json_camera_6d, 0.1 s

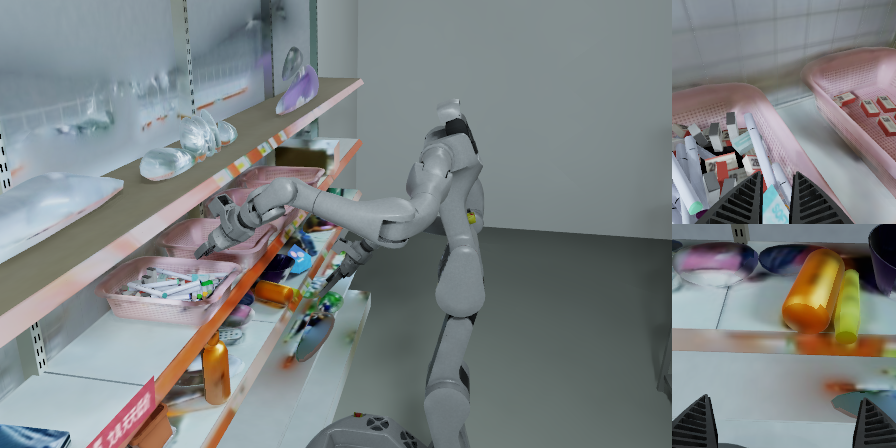R -43 246 2334, -64 67 38, 19 -34 92, 119. L -381 84 1705, -62 41 67, 62 -27 74, 24. Base. Camera 803, 0 -94 -34
{"right": {"position": [-0.043, 0.246, 2.334], "rotation": [-0.746, -0.661, -0.083, 0.195, -0.335, 0.922], "gripper": 0.119}, "left": {"position": [-0.381, 0.084, 1.705], "rotation": [-0.482, -0.872, 0.084, 0.619, -0.271, 0.738], "gripper": 0.024}, "base": [0.000, 0.000, 0.000]}

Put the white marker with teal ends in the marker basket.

{"right": {"position": [-0.042, 0.246, 2.335], "rotation": [-0.746, -0.661, -0.080, 0.196, -0.333, 0.922], "gripper": 0.119}, "left": {"position": [-0.398, 0.095, 1.658], "rotation": [-0.497, -0.863, 0.087, 0.584, -0.258, 0.770], "gripper": 0.025}, "base": [0.000, 0.000, 0.000]}
